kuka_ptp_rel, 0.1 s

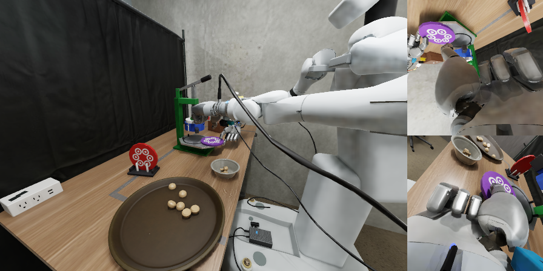R joints -44 -47 -30 -108 120 -45 -47, 463 -29 76, 36 93 -13, 17 7 98, 26, tips -20 -139 243, -16 -172 243, -3 -140 142, 17 -141 135, 35 -148 125. L joints 75 74 4 -134 19 19 4, 512 172 227, 38 -32 -87, 92 7 37, 93, tips -73 113 223, -75 225 223, -30 149 127, -9 151 124, 10 157 116. Camera 279 780 407, 33 -88 -34, -94 -35 -1

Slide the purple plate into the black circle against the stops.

R: PTP_REL {A1 -0.03, A2 -0.10, A3 -0.02, A4 0.18, A5 -0.17, A6 -0.11, A7 0.23}
R: GRIP(28.2)
L: GRIP(95.3)
